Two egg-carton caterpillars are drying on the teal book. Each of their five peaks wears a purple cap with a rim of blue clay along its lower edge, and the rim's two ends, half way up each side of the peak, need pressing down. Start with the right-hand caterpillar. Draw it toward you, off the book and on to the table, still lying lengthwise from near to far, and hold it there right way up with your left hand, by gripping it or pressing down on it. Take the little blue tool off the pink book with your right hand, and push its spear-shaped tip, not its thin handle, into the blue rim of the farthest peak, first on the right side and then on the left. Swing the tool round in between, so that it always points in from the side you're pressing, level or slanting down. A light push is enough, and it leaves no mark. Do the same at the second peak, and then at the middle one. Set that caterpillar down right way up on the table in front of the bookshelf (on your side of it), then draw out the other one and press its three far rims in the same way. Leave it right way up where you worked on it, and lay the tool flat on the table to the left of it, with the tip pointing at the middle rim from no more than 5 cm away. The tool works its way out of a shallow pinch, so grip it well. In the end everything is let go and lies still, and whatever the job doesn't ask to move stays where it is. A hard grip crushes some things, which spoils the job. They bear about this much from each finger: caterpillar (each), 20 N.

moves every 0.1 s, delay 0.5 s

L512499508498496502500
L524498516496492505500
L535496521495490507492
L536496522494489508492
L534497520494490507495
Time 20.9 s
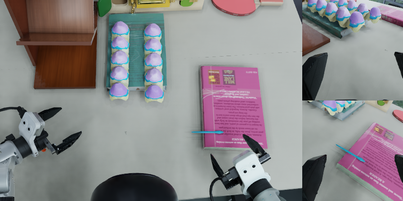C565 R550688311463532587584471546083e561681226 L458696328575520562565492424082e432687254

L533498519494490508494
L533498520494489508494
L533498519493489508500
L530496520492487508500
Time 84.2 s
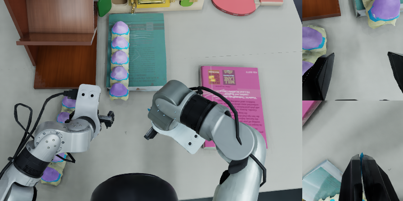C565 R517694324514597521439525425003e538631293 L477699337512577563599497486065e439675280

L505487512503495500500
R500502498 L505487511503496500500e514497505
R500501498 L505486511503496499500e515498505
L505485511503496499500
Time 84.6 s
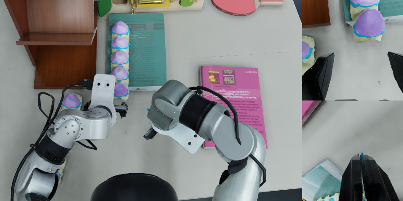C565 R517694324514597520439525425003e538630293 L482697341506578562600499490065e448674285

L502485512503495500500
L502487509503496499500
L500488508503497499500
L499488507504497498500
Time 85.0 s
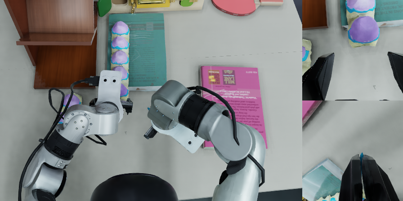C565 R517694324514597521439525425003e537629293 L485697342505579561600500492065e452673287

L499488507504497499500
L500488507504497498500
L500488507504498498500
L501490505503499498500
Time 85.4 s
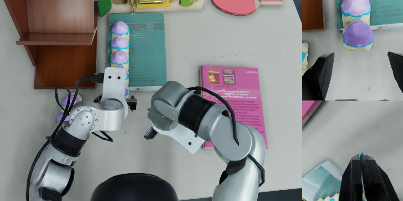C565 R517694324514597521439525425003e537629293 L486696343503579561600501494065e455673288

L500493503
L499496502
L500498501
hold
hold
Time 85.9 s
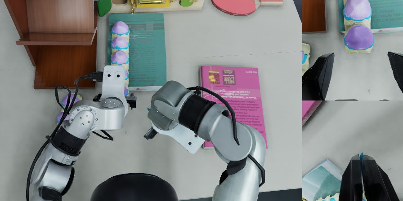C565 R517694324514597521439525425003e537629293 L486694345502578563600501495065e455672288

hold
hold
L500503502
L500505503
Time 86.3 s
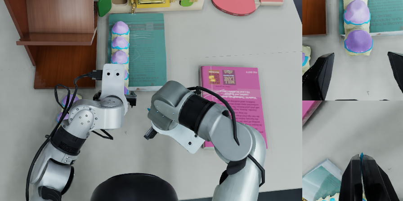C565 R517694324514597521439525425003e537629293 L486693345502577564600500496065e455672289

L499506503
L499508503
L499509504
L498509503
L498509503
L499509503
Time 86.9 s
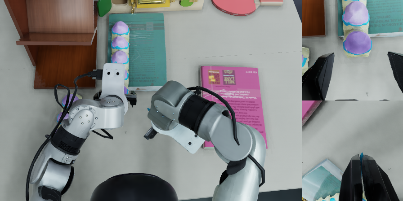C565 R517694324514597521439525425003e537629293 L486694346503577564600499495065e455672289

L499509503
L499509503
L499509503
L500508503
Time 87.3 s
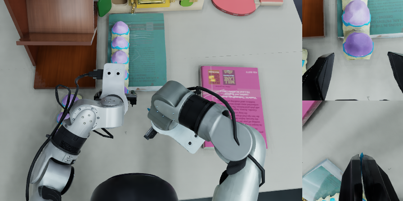C565 R517694324514597521439525425003e537629293 L486695347504577564600499495065e455672289

L500508503
L500508503
L500507503
L501508503
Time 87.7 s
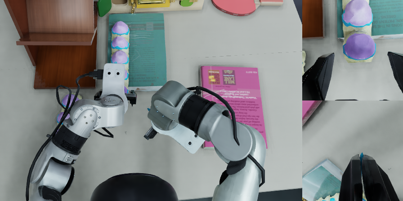C565 R517694324514597521439525425003e537629293 L486698348503577564600500496065e455672289

L501508503
L501507502
L501507503
L502508503
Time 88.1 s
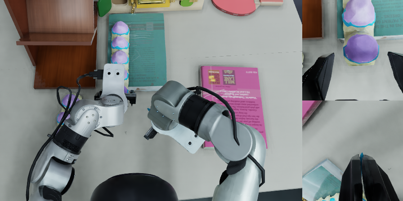C565 R517694324514597521439525425003e537629293 L485700349503577564600500496065e455672289

L501508503
L502508503
L501508503
L501507503
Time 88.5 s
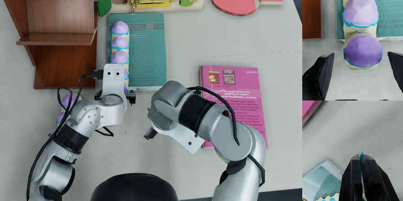C565 R517694324514597521439525425003e537629293 L485702351503577564600500496065e455672289

L501505501
L501502500
L502501499
L502502499
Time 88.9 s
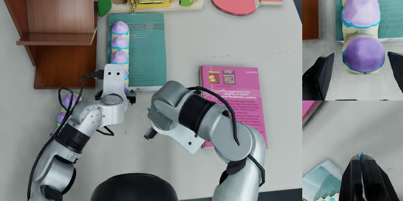C565 R517694324514597521439525425003e537629293 L485704352503577564600500496065e456672289

L502501499
hold
hold
hold
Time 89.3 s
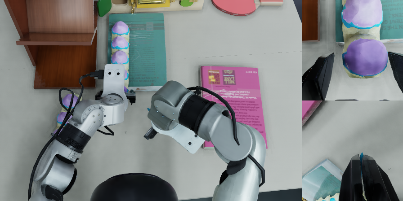C565 R517694324514597521439525425003e537629293 L485705352503577564600500496065e456672289

L500501500500500501495
L500501500500500501495
L499500500500499500489
L499499501500499500489
L500499500500500500489
L501500500500500499489
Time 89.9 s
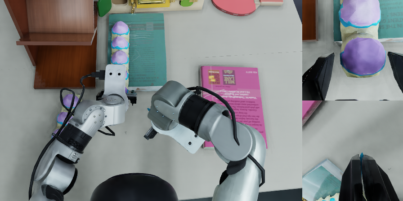C565 R517694324514597521439525425003e537629293 L486706352503577563600500496063e456672289

L501500500500500499489
L500500500500500500489
L500500500500500500495
L500500500500500500495
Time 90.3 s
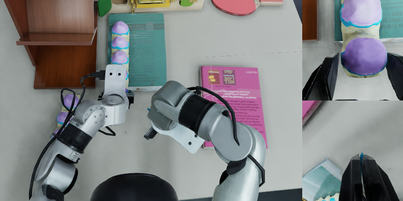C565 R517694324514597521439525425003e537629293 L486706352502577564600501496047e457672289

L500501500500500500495
L500500500500500500505
L499490495
L498480491
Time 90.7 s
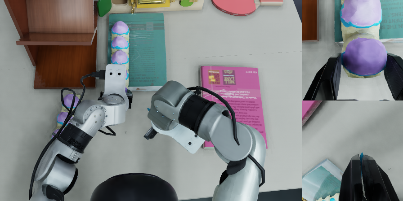C565 R517694324514597521439525425003e537629293 L486705352502577564600501496045e457672289

L494480479500503499500
L487487469500505499500
L487491467500506500500
L491491467501508499500
L489496464501509499500
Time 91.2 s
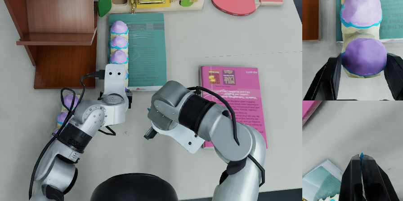C565 R517694324514597521439525425003e537629293 L486703351501577564600501497045e455673288

L486500461501510500500
L494497474501509499500
L496498474501509499500
L493502468500510500500
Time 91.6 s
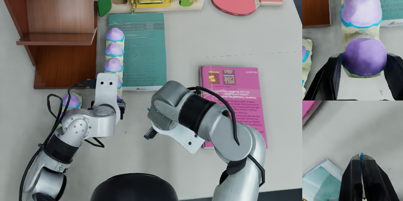C565 R517694324514597521439525425003e537629293 L481700340505578563600501492045e449677283

L490505460500512500500
L495501472501509500500
L499499472500507499500
L504499464499506498500
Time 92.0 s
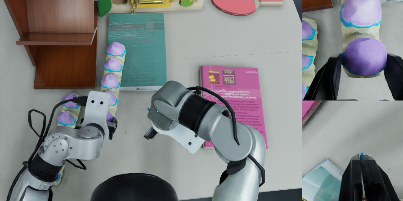C565 R517694324514597521439525425003e537629293 L478700330512577563598500482045e441681276

L502500456498506499500
L509501466496505497500e476456497
L517506472496501497500e497485506
L523515471496497498500
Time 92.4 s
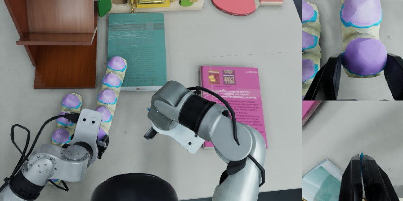C565 R517694324514597521439525425003e537629293 L475701319517576563596501472045e431677269

L524518470496496499500
L515517484500495502500
L511519492500495502500
L508519496500495502500
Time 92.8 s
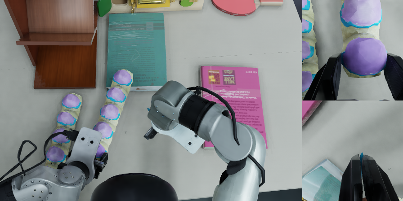C565 R517694324514597521439525425003e537629293 L476699309520575563594503467045e423668267

L505517498500495502500
L503513498500497502500
L500512499e502503499
L498512499e500501499
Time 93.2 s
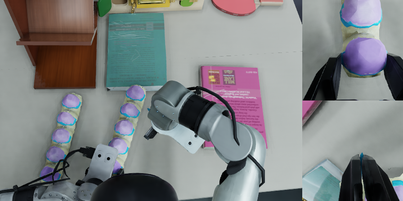C565 R517694324514597521439525425003e537629293 L486706301521577561595499469045e430676270

L498512499
L498512499
L498512499
L498512499499499501500
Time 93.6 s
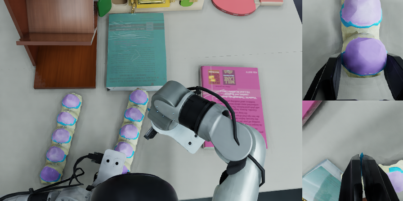C565 R517694324514597521439525425003e537629293 L488709300518577562596500472045e433680269

L499509499
L499506499
L499504498
L499504498
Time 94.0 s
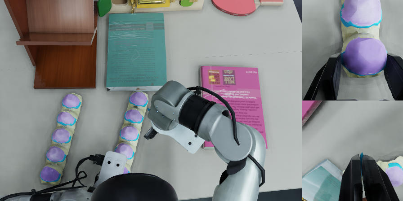C565 R517694324514597521439525425003e537629293 L488712300517577562596501472045e433681269

L499503498
L499504498
L499503498
L499503498
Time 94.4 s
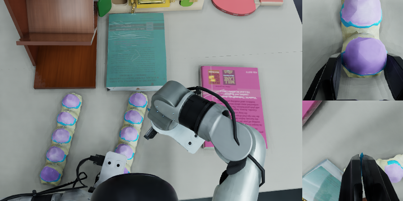C565 R517694324514597521439525425003e537629293 L488714301517577562596501473045e433681268

L499503498
R504509509504495495497 L499503498
R509519518507491491497 L499503498
R513526525510488487497 L499503498
R514526527512487486497 L499503498
R512523527512488487497 L499503498
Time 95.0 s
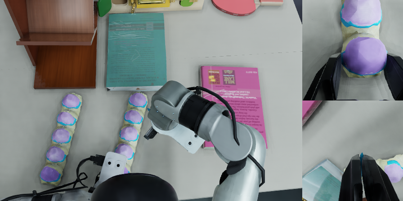C565 R517694324514597521439525425003e537630293 L488714301517576562596501473045e433681268

R509520526510489489497 L499503498
R507514522508492491497 L499503498
R500509518505496494497 L499503498
R495506514503498497497 L499503498
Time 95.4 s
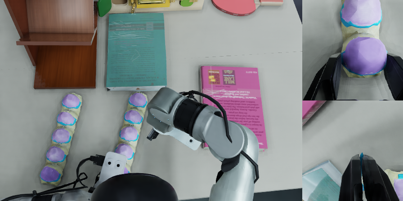C565 R520702330522592532452538421003e535634295 L488714301517576562596501473045e433681268

R494504512 L499503498
R498502509 L499503498
R497501506 L499503498
R497501505 L499503498
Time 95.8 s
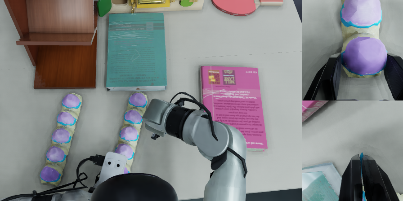C565 R520709337527586543466550421003e531640296 L488714301517576562596501473045e433681268

R496501505 L499503498
R497501505 L499503498
R496501505 L499503498
R494501504 L499503497
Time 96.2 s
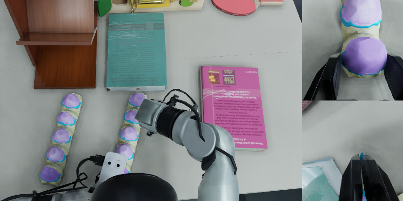C565 R518709340527586544466551421003e527642296 L488714301517576562596501473045e433681268

R495501503 L499503497
R497501502 L499502497
R497502502 L500502497
R497502502 L500502497
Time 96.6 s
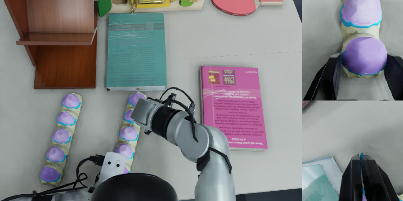C565 R517709341529586543466551421003e525643296 L488714301517576563597500474045e433681268

R497501502 L499502497
R497501502 L500502497
R497501501 L500502497
R497501501 L500502498
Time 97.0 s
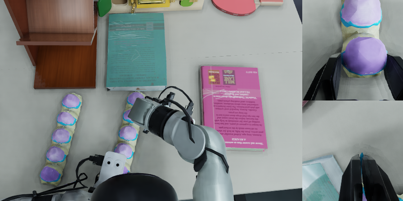C565 R516709341529586543465551421003e524643296 L488714301517576563597500475045e433682268

R498501500 L500502497
L500502497
L500502497
L500502497
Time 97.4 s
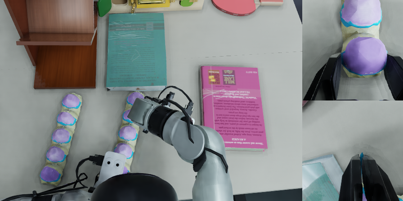C565 R516709341529585543466552421003e524643296 L488714301516576563597500475045e433682268

L501502497
R504501493500505504497 L500502497
R508501487500509508497 L500502497
R510497480498515511497 L501502497
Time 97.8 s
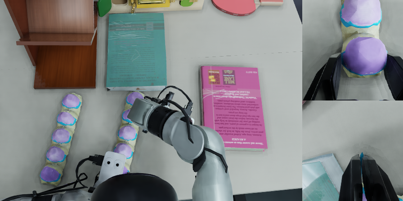C565 R516709341529585544466552421003e525643296 L487714301516576563597500475045e433682268

R513491478497517511497 L500502497
R503487481496518513497 L500502497
R494485485496517514497 L501502497
R488482491496518514497 L500502497
R489478494496519513497 L500502497
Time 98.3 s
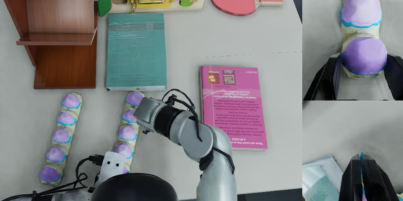C565 R518709339525587543455549426003e529643296 L487714301516576563597500475045e433682268

R488477495496519513497 L501502497
R488477495496519513497 L500502497
R486478495496519514497 L500502497
R484478496496519514497 L501502497
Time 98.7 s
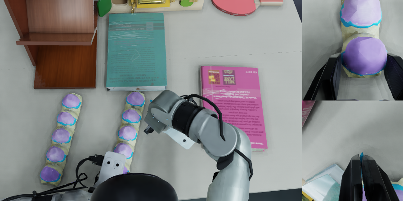C565 R517705335519592535433538436003e535640296 L487714301516576563597500475045e433682268

R483479497496520514497 L500502497
R482480497496520514497 L500502497
R480482497495519513497 L500502497
R480483497496519513497 L500502497
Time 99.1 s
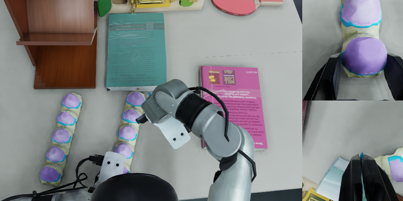C565 R513698334512595529416525453003e536637295 L487714301516576563597500475045e433682268

R480485499496519513497 L500502497
R479486499496520513497 L500502497
R478489499496519513497 L500502497
R476490500497519513497 L500502497
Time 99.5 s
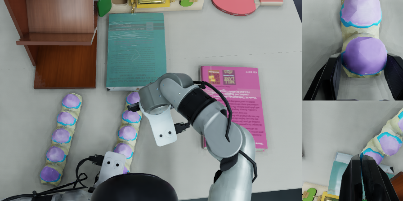C565 R507692334504597524404510474003e535635295 L487714301516576563597500475045e433682268

R476493500497519513497 L500502497
R476496500497519513497 L500502497
R477499501497520513497 L500502497
R477503500497520512497 L500502497
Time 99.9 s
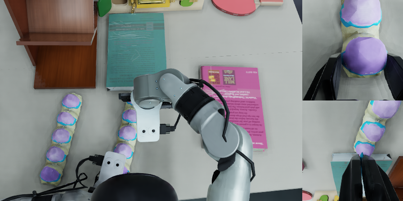C565 R500689334496598520400496498003e533635295 L487714301516576563597500475045e433682268

R477505501497520512497 L500502497
R477507502497519512497 L500502497
R478509503497520512497 L501502497
R478510504498520512497 L500502497
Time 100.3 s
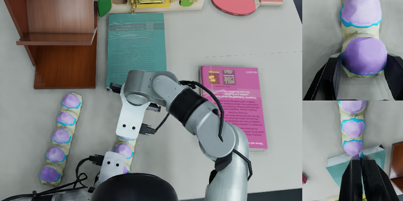C565 R492689335488597521405482526003e531636295 L487714301516576563597500475045e433682268

R480511506499521512497 L500502497
R481512506499521512497 L501502497
R483513507499521512497 L500502497
R484514508499522511497 L500502497
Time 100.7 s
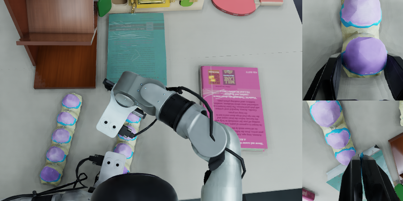C565 R485693335482596522417473548003e528639296 L487714301516576563597500475045e433682268

R486514510500522511497 L500502497
R488513511501522511497 L500502497
R495514512501521511497 L500502497
R499513512501519510497 L500502497
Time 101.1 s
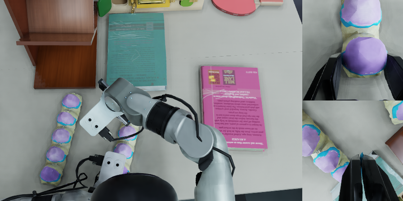C565 R478699337477594527435465568003e523644296 L487714301516576563597500475045e433682268

R501509510500514508497 L500502497
R502503510501514508497 L500502497
R502500510501514508497 L500502497
R501499508500512508497 L500502497
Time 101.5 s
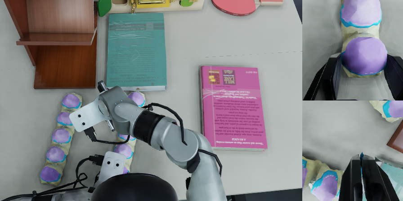C565 R475706340475591534459459581003e519650295 L487714301516576563597500475045e433682268

R503498507500511507497 L500502497
R505496507500511506497 L501502497
R507497507500511506497 L500502497
R508498505500508504497 L500502498
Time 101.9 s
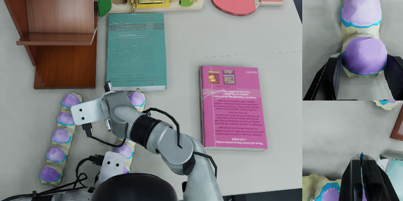C565 R476709343475589539475455586003e517653295 L487714301516576563597500475045e433682268

R509498503500504502497 L500502498
R508499502 L500502497
R507500502 L499502498
R505500502 L499502498
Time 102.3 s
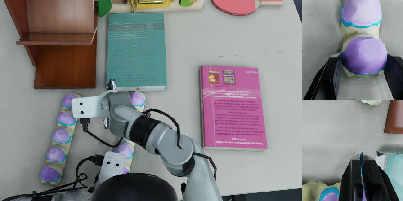C565 R476708344474587542489454588003e517654294 L488714301516576563597501474045e433682268

R505500502 L499502497
R505500502 L499502497
R505500502 L499502498
R504500502 L499502498
